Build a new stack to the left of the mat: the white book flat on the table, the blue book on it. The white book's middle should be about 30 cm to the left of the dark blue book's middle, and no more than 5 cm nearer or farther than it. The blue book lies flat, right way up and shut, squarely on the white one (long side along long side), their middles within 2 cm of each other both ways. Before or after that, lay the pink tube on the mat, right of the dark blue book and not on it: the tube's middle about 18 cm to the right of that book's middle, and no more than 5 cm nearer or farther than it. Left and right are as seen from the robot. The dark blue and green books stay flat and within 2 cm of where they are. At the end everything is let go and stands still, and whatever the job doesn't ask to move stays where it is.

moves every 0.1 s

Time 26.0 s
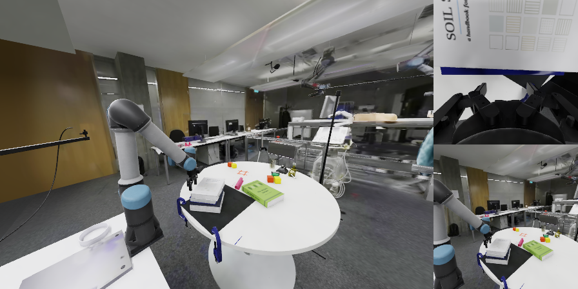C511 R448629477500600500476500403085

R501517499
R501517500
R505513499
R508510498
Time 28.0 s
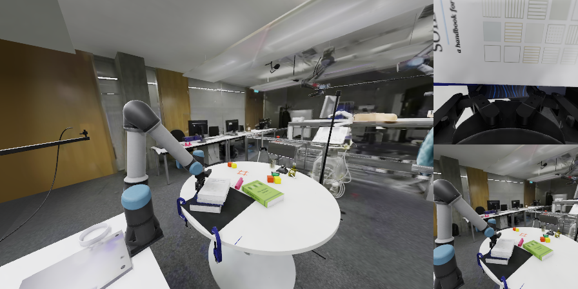C511 R464633472499600500476500403085

R519496497
R500500500500500500500
R500500500
R483503503
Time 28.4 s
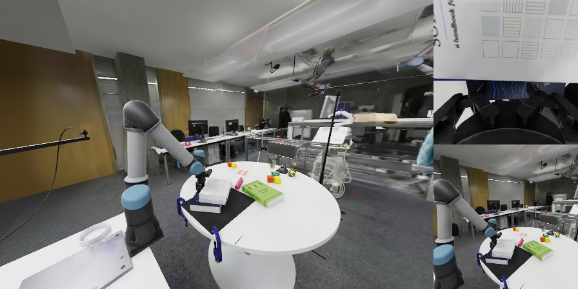C511 R463633472498600500476500403085

R491502502
R499499501
R502499500
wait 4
R503499501
R505498502
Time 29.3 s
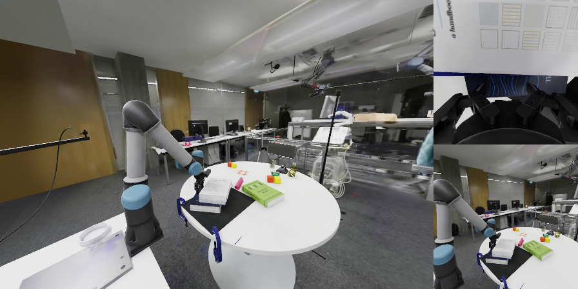C511 R462633473499600500476500403085

R508498502
R509498501500500499500
R510498499
R511498498
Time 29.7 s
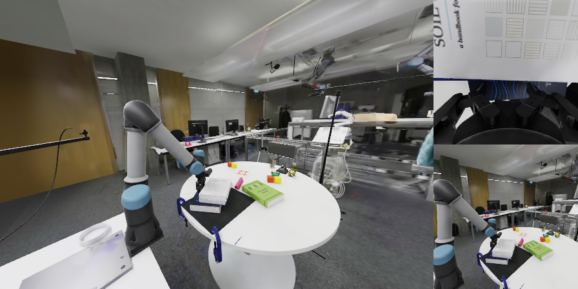C511 R465633473500600500476500403085

R513498498
R514498498
R508489499
R504478499
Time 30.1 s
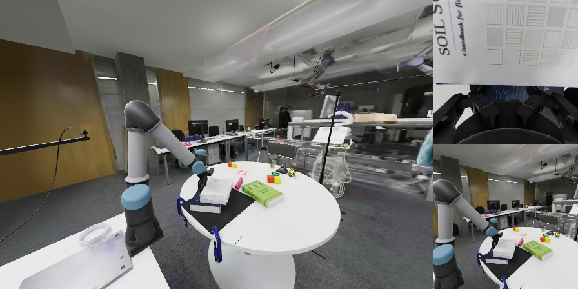C511 R468630472500600500476500403085

R506480499
R512490498
R515499497
R515499497
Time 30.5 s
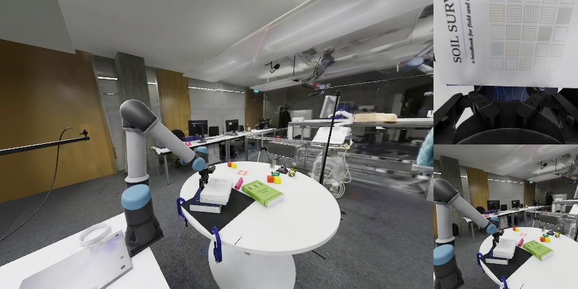C511 R472627471500600500476500403085

R513499497
R512499498
R511499498
R511498498
